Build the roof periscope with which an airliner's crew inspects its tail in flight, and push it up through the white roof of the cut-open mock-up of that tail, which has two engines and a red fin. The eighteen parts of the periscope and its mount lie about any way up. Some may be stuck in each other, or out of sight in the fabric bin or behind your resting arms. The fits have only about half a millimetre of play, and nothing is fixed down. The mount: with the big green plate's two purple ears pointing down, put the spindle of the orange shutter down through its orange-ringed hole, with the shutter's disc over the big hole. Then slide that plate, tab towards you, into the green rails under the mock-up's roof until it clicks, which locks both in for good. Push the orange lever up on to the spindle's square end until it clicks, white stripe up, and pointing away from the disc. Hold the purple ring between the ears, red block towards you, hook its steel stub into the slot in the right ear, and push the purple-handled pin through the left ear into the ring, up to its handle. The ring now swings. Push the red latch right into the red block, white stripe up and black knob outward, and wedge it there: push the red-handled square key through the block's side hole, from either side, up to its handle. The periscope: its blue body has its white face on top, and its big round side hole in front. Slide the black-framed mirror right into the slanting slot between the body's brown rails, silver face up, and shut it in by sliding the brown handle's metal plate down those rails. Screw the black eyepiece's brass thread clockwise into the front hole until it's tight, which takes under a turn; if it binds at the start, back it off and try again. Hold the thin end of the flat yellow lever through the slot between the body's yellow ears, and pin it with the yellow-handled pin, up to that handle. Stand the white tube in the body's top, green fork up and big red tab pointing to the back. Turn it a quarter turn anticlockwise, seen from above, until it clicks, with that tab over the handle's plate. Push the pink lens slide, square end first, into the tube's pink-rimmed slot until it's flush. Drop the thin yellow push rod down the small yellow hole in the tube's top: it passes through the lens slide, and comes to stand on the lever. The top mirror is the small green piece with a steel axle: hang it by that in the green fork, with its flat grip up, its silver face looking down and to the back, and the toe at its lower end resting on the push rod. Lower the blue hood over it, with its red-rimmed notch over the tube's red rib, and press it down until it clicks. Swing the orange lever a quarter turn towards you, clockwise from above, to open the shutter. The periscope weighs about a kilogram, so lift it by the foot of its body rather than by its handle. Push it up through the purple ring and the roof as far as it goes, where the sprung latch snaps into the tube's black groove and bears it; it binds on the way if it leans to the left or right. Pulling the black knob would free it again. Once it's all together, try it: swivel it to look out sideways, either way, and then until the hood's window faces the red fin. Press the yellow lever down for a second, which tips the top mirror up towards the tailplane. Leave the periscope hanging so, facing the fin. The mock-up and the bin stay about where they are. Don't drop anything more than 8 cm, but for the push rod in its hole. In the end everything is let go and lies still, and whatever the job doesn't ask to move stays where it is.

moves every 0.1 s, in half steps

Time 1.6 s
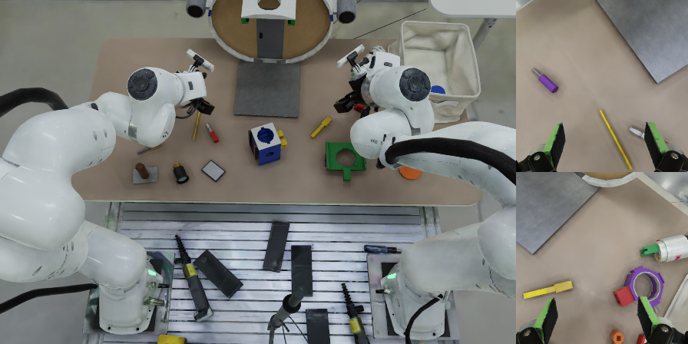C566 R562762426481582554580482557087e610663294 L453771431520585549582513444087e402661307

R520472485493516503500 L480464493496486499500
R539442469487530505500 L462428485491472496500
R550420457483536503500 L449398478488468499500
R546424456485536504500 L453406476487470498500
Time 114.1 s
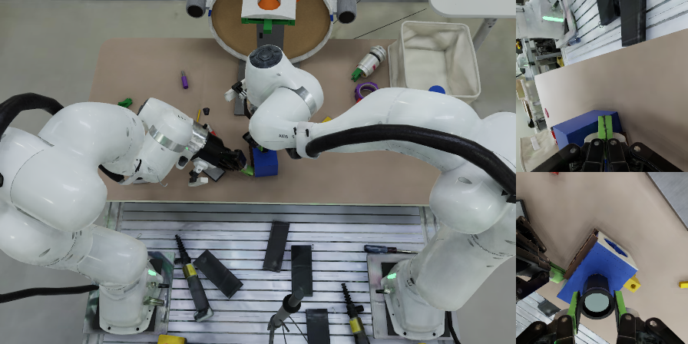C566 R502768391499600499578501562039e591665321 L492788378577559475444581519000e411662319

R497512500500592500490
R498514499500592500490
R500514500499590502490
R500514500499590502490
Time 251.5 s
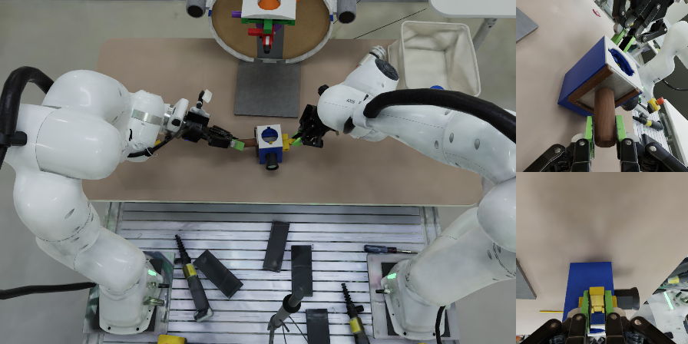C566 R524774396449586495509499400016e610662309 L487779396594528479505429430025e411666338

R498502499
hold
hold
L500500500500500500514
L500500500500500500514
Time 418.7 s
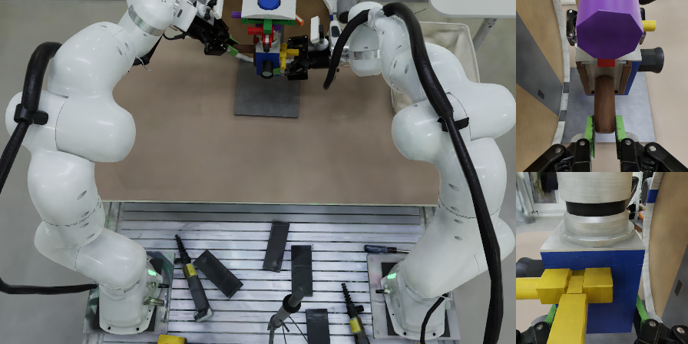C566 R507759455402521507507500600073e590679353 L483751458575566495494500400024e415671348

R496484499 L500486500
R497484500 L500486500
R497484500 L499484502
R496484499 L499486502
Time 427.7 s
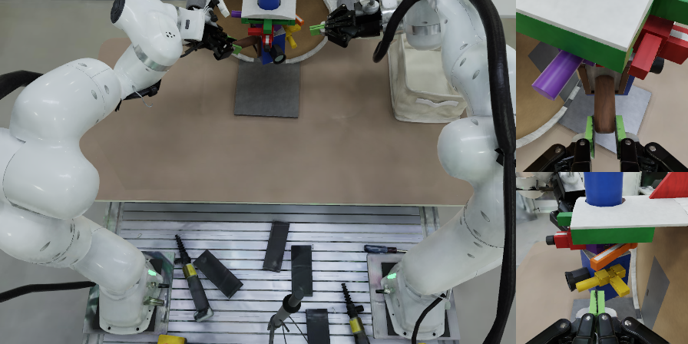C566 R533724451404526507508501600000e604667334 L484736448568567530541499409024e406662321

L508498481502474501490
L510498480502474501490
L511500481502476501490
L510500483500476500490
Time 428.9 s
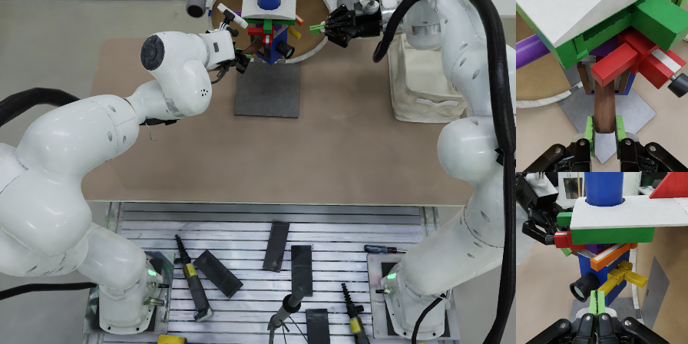C566 R533724451404526507508501600000e604667334 L490736440549567555575500434024e407661310

L506498492502488501490
L507498493500488500490
L507500493501488498490
L507498493502488501490
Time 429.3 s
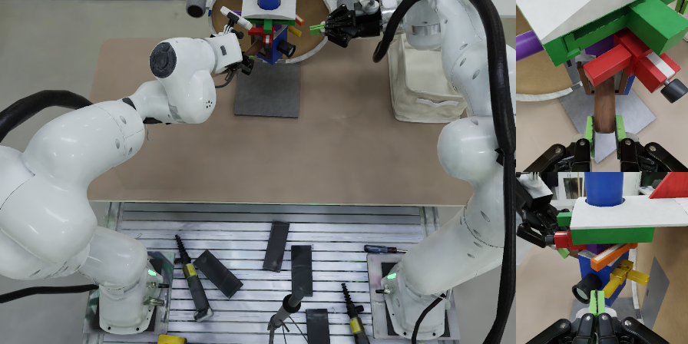C566 R533724451404526507508501600000e604667334 L491736439545567559580500439024e409661308

L507498493502488501490
L509498491500488500490
L509498491500488500490
L507498493502488501490
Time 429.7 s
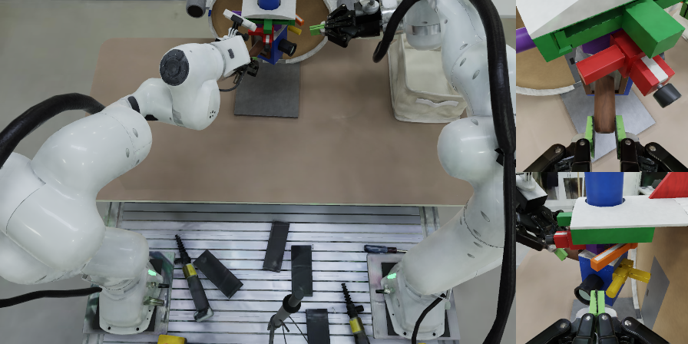C566 R533724451404526507508501600000e604667334 L493736438539567563585500447024e413662305

L507498493502486501490
L510498493500486500490
L509498494500488500490
L509498494502488501490
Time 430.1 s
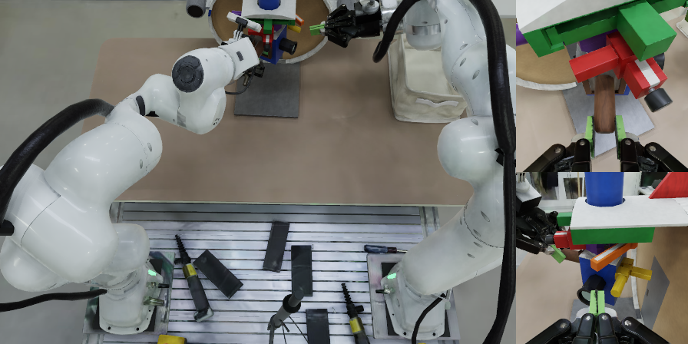C566 R533724451404526507508501600000e604667334 L494736437533567566590500456024e419663301

L509498494502488501490
L509498494502488501490
L513498492500484500490
L517498493500478500490
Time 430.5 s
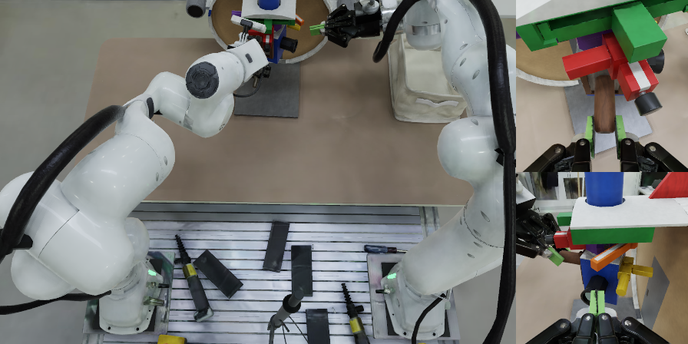C566 R533724451404526507508501600000e604667334 L497736436526567569594499465024e425666296

L520498492500474503490
L519498494500474503490
L512500496502486501490
L510500497502488501490
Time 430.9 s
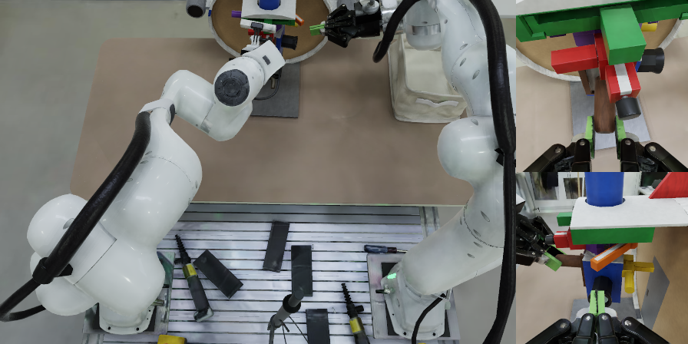C566 R533724451404526507508501600000e604667334 L500736435515567573598501479024e436671289

L512500496500486500490
L514498498500484500490e532520483
L514498498500484500490e529520486
L514498498500486500490
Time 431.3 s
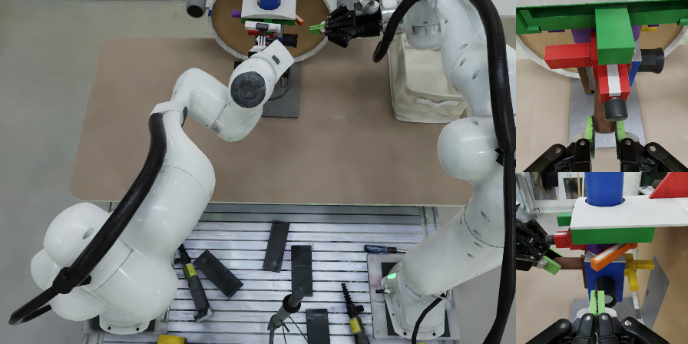C566 R533724451404526507508501600000e604667334 L502736434508567573600500490024e441675287

L514498498500484503490
L508498499502490501490
hold
hold
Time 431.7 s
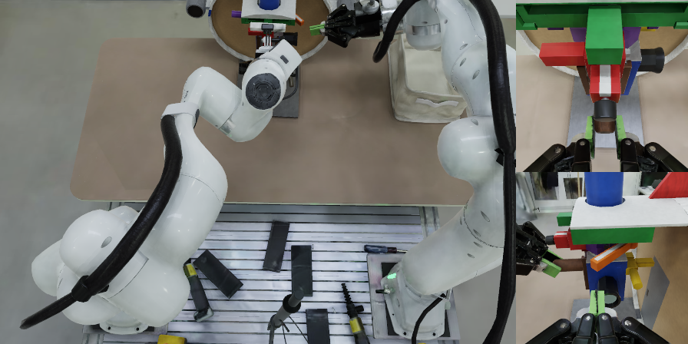C566 R533724451404526507508501600000e604667334 L503736434502567574600501496024e445678286

hold
hold
hold
hold
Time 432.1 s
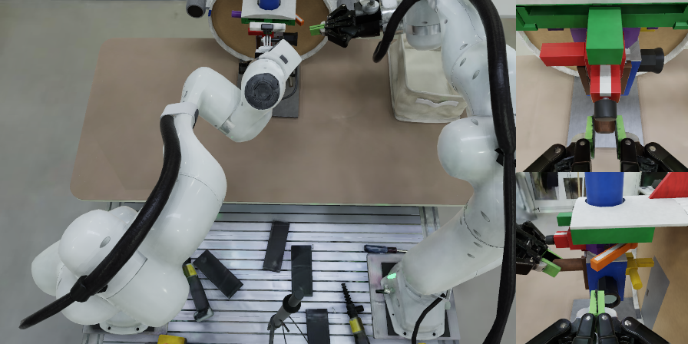C566 R533724451404526507508501600000e604667334 L503736434503567574600500496024e445678286

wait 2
L493500500500510500490
L484500501500522500490
L480500503500528500490
L480500503500526500490
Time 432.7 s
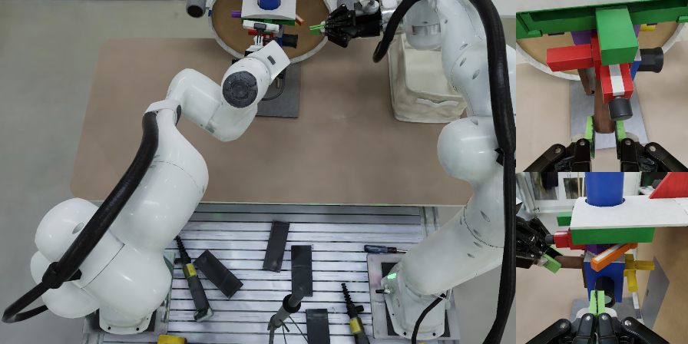C566 R533724451404526507508501600000e604667334 L500736435513567573598501482024e437672289

L482500504500522500490
L482498504500524500490
L481498506500526500490
L481498506498524499490
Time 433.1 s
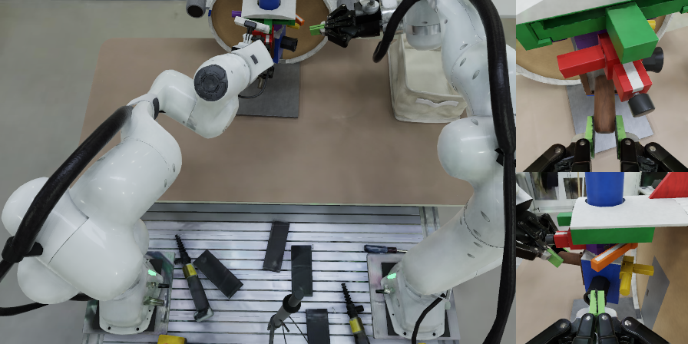C566 R533724451404526507508501600000e604667334 L497736436525567570594501465024e426666296

L487498505500520497490
L490498503500514500490
L490498503500512500490
L490498503500512500490
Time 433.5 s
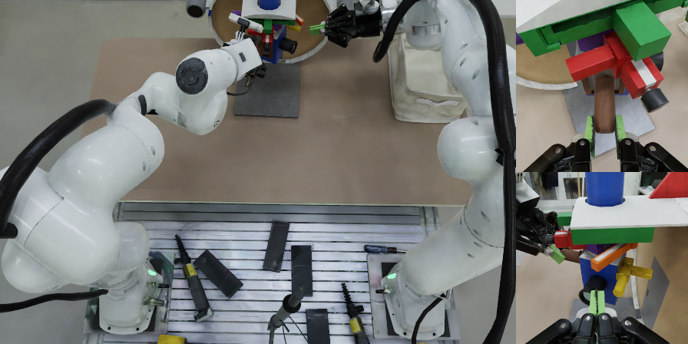C566 R533724451404526507508501600000e604667334 L495736437532567567590501456024e419663300

L490498503500512500490
L492500504500512500490
L492498504498512499490
L491498506498512499490
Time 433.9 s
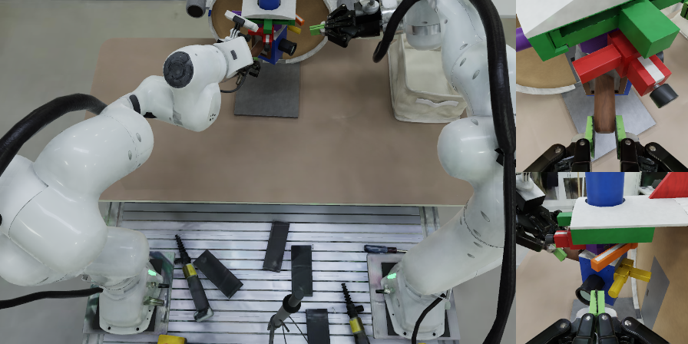C566 R533724451404526507508501600000e604667334 L493736438539567563585500447024e413662305

L491500506500512500490
L491500506500512500490
L491500506498512499490
L491498506498512499490
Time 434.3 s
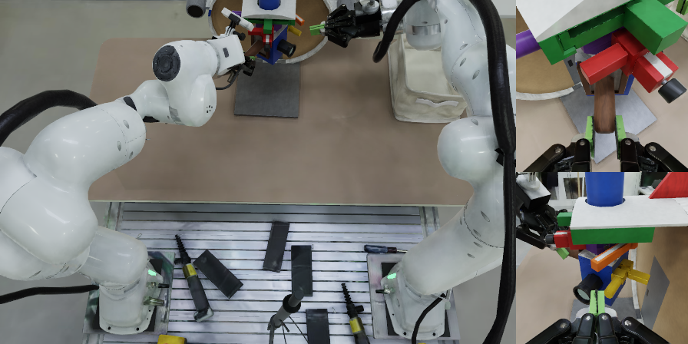C566 R533724451404526507508501600000e604667334 L491736439544567560580500440024e409661308

L491498506498512499490
L491498506500512500490
L491498506500514500490
L491498506498514499490
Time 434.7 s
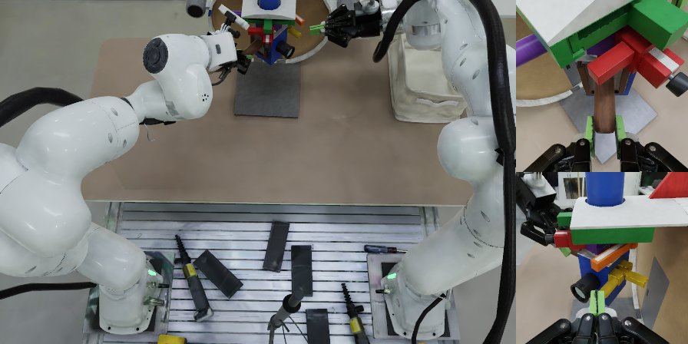C566 R533724451404526507508501600000e604667334 L490736440549567555574501433024e407661310

L493498507498512499490
L493500507500512500490
L493500507500512500490
L493498507498512499490
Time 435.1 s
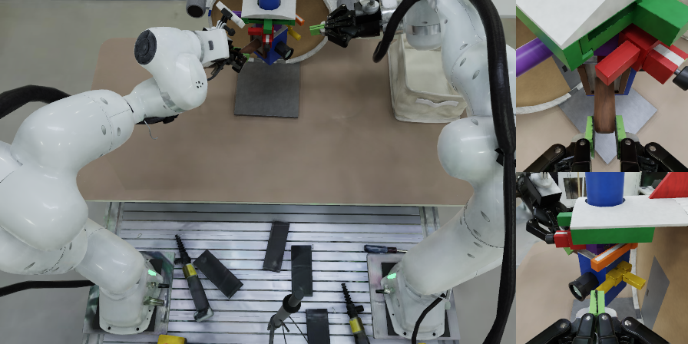C566 R533724451404526507508501600000e604667334 L488736442554567551568501427024e405661312

L490498510498518499490
L488500514498522499490
L488500516500526497490
L488498516501524498490
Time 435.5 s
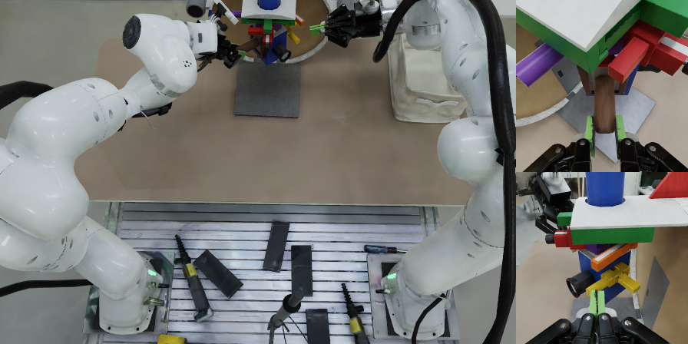C566 R533724451404526507508501600000e604667334 L486736444561567542556501417024e404661316

L488498516498524499490
L488498516498524499490
L490498517498526499490
L492498519500526500490
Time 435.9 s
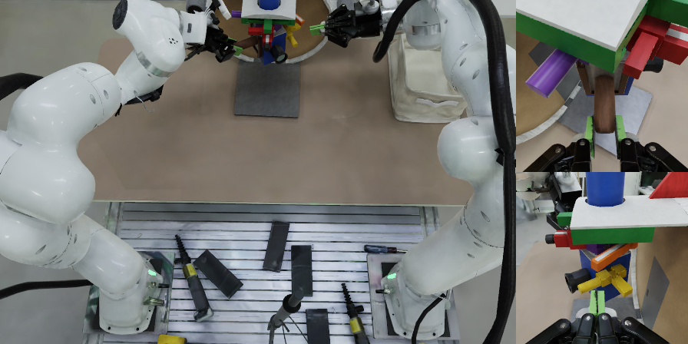C566 R533724451404526507508501600000e604667334 L484736448568567530541500409024e405662321

L492498519500524500490
L492498519498524499490
L493498520498524499490
L493498520498526499490
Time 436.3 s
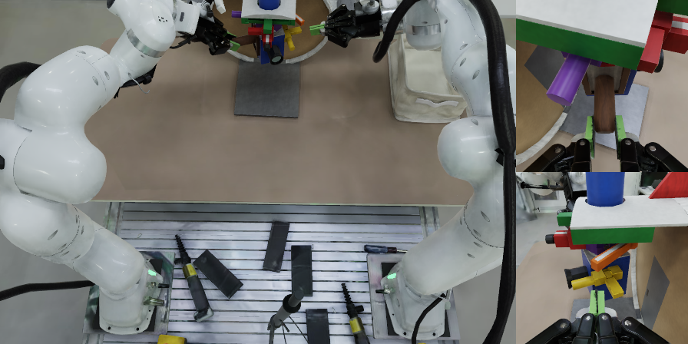C566 R533724451404526507508501600000e604667334 L483736452572567518524500403024e408663328

L495498521500526500490
L496498519500524500490
L497498510499514502490
L496498509499512502490
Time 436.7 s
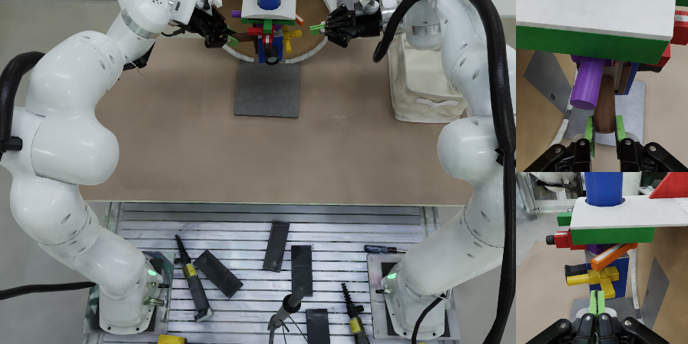C566 R533724451404526507508501600000e604667334 L483736455574567508510500401024e411666336

L497498510499514502490
L498498513498518499490
L498498513498516499490
L499498512500516500490
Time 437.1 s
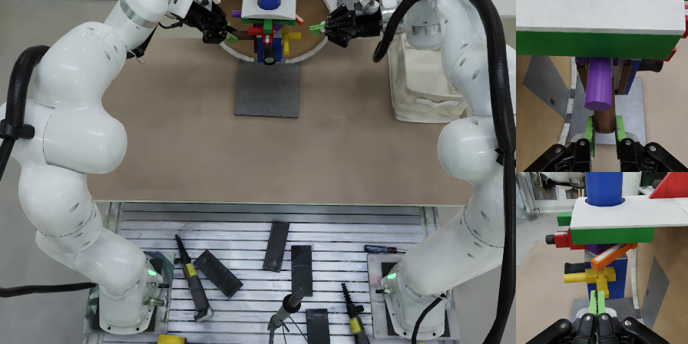C566 R533724451404526507508501600000e604667334 L483736457575566500499500400024e413668342

L498496513499516502490
L497496508497510500490
L499496502
L497498498
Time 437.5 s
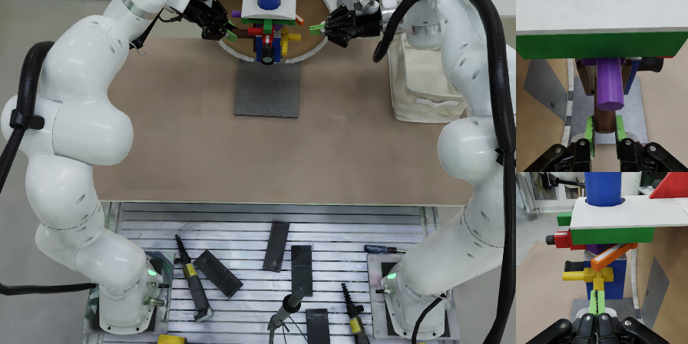C566 R533724451404526507508501600000e604667334 L483736459574567495493499400024e414670346

L498498499
hold
L498496499
L498498499
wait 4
R479502502
R463502503
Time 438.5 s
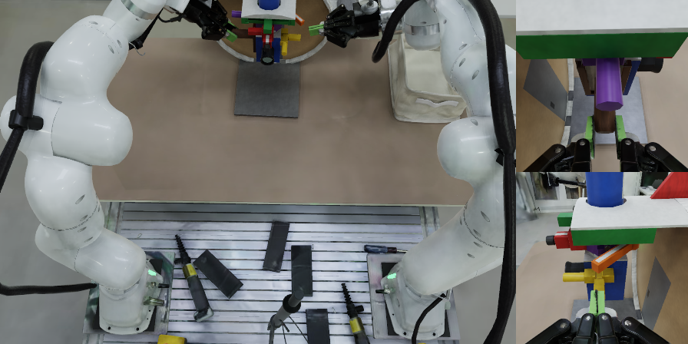C566 R531724450404526507507501600000e604667334 L483736458575567495494499400024e414670346

R459502505
R471506506
R482508504502500501500
R482510504
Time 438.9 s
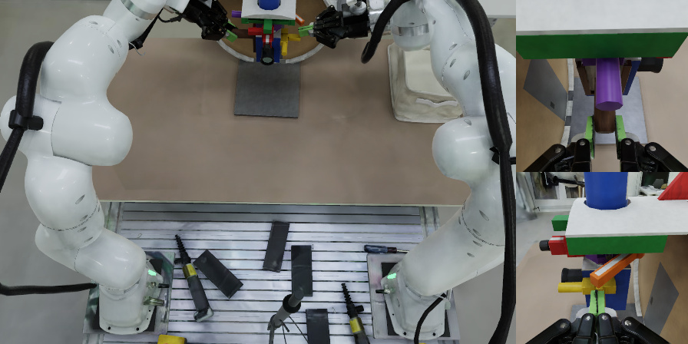C566 R526725451404526507507500600000e602667335 L483736458575566495494499400024e414670346

R488512504
R496512502
R499508502
R499508502
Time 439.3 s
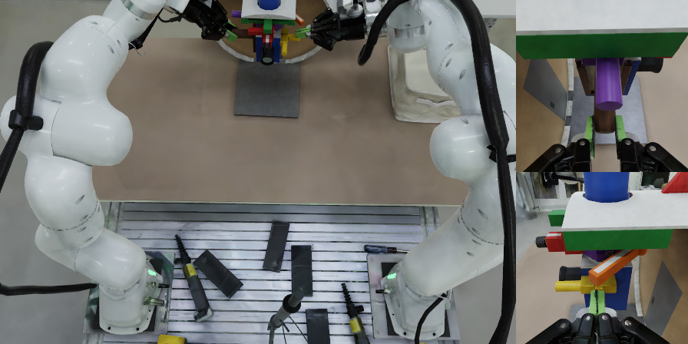C566 R524727451404526507507500600000e601668336 L483736458575566495494499400024e414670346

R499508502
R499512502
R499514502
R499508502
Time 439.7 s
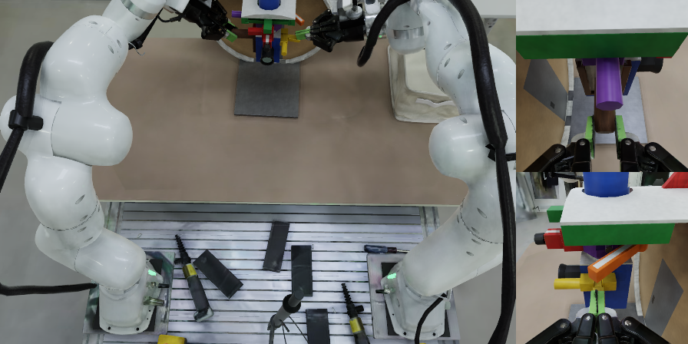C566 R524729451404526507507500600000e601668336 L483736458574567495494499400024e414670346

R499508502
R499506502
R499506502
R499506502
R499506502
R499506502
R499506502
R499506502
R499506502
R499506502
R499506502
R499506502
R499506502
R499506502
R499506502
R499506502
R499506502
R500496500
R503486500
R510478500
R518474498
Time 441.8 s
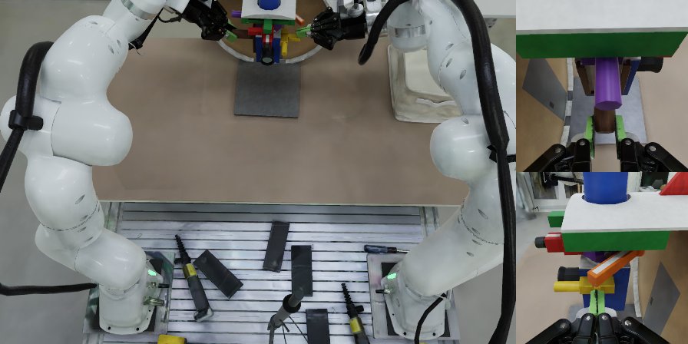C566 R525726451404526507508500600000e602668336 L483736458574566495494499400024e414670346

R542484496
R558494495
R567498492 L499498502502500501526
R561496490 L499498502502500501526
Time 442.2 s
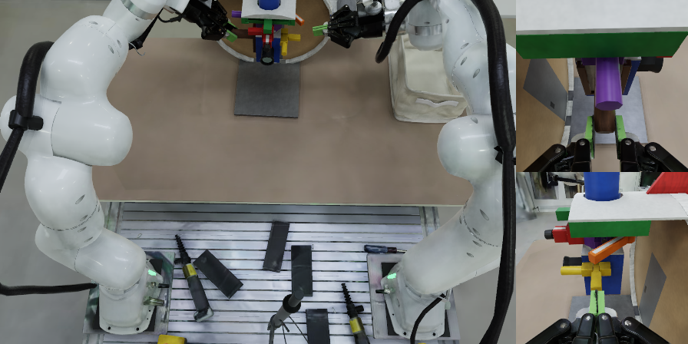C566 R537725451404526507508500600000e604667334 L483736459574567495494500400029e414670346

R533496492 L500498500500500500526
R511496495 L501498498498500499517
R494498498 L501498498500500500507
hold
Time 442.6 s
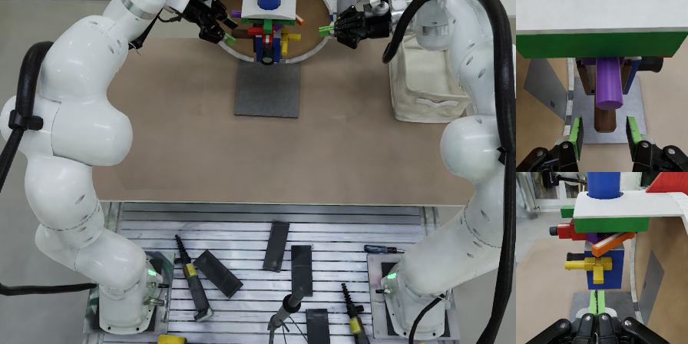C566 R539725450404526507507500600000e605667333 L483736458574567495494500400051e414670346

hold
hold
L483496500
L464490502
L453488501
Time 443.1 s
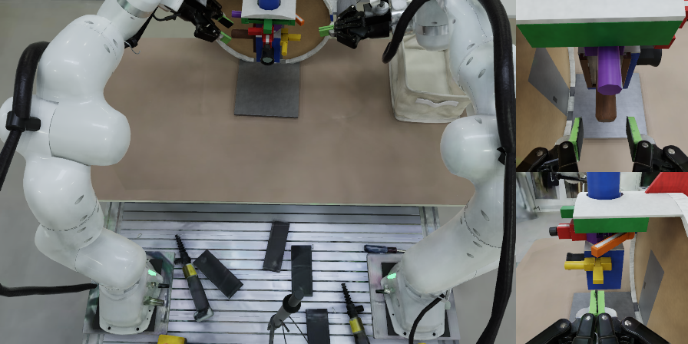C566 R539725450404526507507500600000e605667333 L478735459574567496494500400051e413669345

L461490499
L476496500
L487498501
L487496501
